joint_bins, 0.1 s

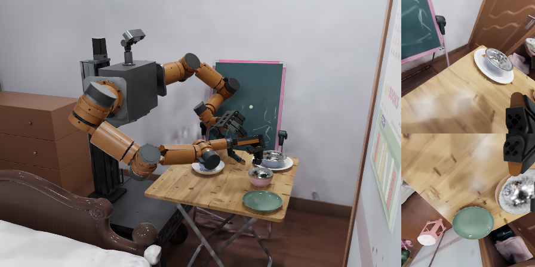R joints 148 -82 39 42 -120 -8 -34, 622 -78 119, 19 -4 -98, -96 -21 -18, 41, tips -95 -76 147, -98 -117 151, -74 -135 149, -37 -91 43, -19 -109 35. L joints -129 -58 -7 103 80 -62 97, 503 162 136, 58 1 -81, 81 -14 58, 42, tips -96 77 146, -99 120 153, -74 136 149, -37 90 44, -18 109 36. Camera 938 -1678 862, -32 88 -34, 94 34 0

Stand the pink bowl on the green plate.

128 127 120 122 125 121 139 69 128 128 128 128 128 128 128 128 128 128 128 128 128 128 128 128 128 128 128 128 128 128 69 128 128 128 128 128 128 128 128 128 128 128 128 128 128 128
